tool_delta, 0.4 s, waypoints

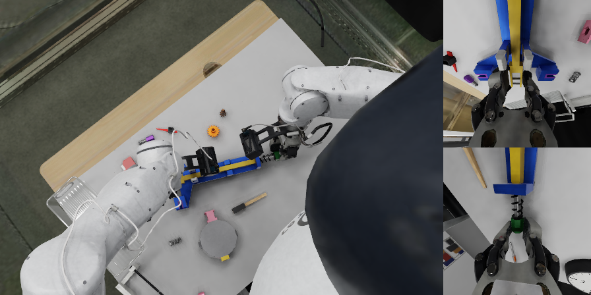R 157 1053 178, -8 91 -40, -22 38 90, 23. L -125 1050 108, 1 100 0, 24 0 -97, 25. Camera 1082, 0 98 18, 100 0 0

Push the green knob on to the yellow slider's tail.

R504502499533501507477 L500500500500501501475
